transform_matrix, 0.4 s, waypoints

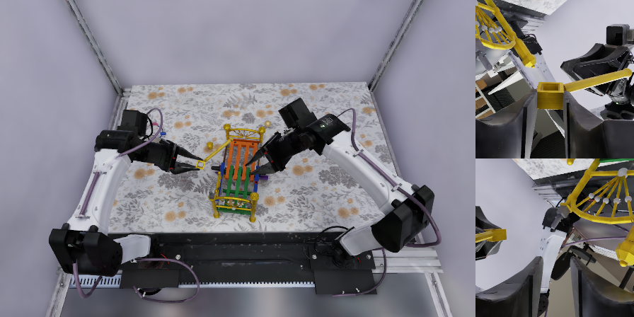R 200 -21 259, 3 67 -74, -63 -56 -53, 26. L 210 143 266, 17 -77 -62, 76 -29 58, 23. Camera -180 10 949, 51 2 -86, 0 -100 -2
right matrix: 0.774 -0.632 0.030 0.200 -0.485 -0.562 0.670 -0.021 -0.406 -0.533 -0.742 0.259; gripper: 0.026
left matrix: 0.625 0.761 0.173 0.210 0.571 -0.295 -0.766 0.143 -0.532 0.578 -0.619 0.266; gripper: 0.023

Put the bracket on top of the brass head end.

right matrix: 0.737 -0.676 -0.023 0.197 -0.499 -0.566 0.656 -0.020 -0.457 -0.472 -0.754 0.250
left matrix: 0.202 0.979 -0.015 0.167 0.516 -0.120 -0.848 0.127 -0.833 0.164 -0.529 0.265; gripper: 0.000
